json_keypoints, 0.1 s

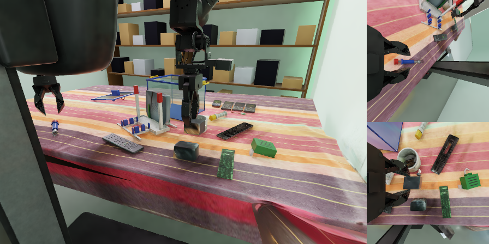R 229 -252 73, -1 -1 -100, -100 8 1, 47. L 165 311 71, -47 -55 -69, -76 65 0, 40. Camera -361 -415 321, 88 28 -38, 31 -95 0
{"right": {"points": [230.7, -250.2, 193.0, 262.6, -254.6, 72.6, 195.6, -249.2, 73.4]}, "left": {"points": [221.1, 377.0, 153.9, 142.0, 330.7, 70.8, 187.3, 291.8, 70.9]}}

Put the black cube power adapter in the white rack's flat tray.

{"right": {"points": [220.9, -204.9, 202.7, 228.9, -210.0, 82.5, 205.7, -209.9, 83.2]}, "left": {"points": [221.2, 377.0, 153.9, 142.1, 330.7, 70.8, 187.5, 291.7, 70.9]}}
